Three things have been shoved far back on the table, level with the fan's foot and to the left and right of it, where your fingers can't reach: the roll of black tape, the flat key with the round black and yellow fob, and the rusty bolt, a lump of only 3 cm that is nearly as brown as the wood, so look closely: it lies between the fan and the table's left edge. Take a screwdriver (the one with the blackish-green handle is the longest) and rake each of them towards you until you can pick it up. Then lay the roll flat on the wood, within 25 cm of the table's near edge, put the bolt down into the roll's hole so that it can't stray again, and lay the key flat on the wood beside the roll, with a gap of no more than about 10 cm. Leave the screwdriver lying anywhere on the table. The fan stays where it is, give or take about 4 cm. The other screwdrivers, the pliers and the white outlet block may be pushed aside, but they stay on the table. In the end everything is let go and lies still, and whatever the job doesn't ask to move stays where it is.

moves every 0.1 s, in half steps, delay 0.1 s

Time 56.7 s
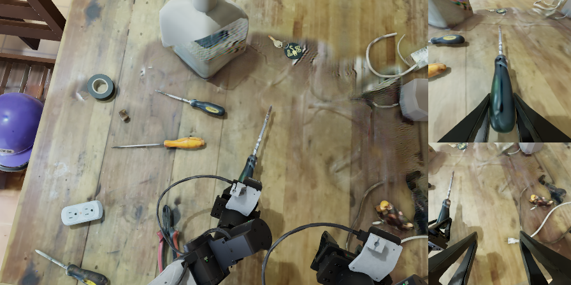C577 R570644233523580555592500461067 L528679263532562572593496463036

L492532501508494505490
L492530503508494505490
L492530503506494506490
L492524501507494508490
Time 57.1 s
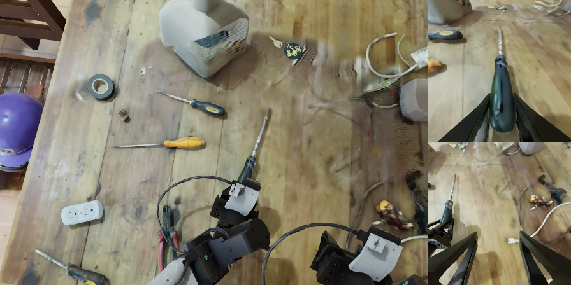C577 R570644233523580555592500461067 L528682263532562572593495463036

L492518501507494508490
L492512501506494506529
L492510501508494505529
L492510501508494505526
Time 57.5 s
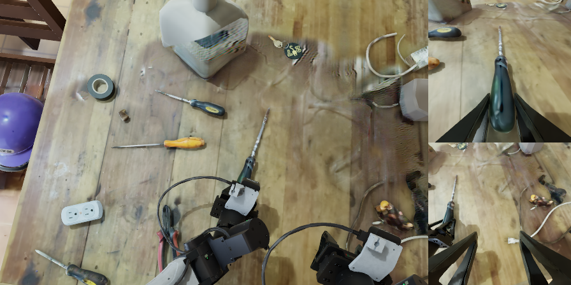C577 R570644233523580555592500461067 L528682263532561573593495463063

L489514498505494509500
L488520496502496512500
L491522493500498511500
L491522493499500509500
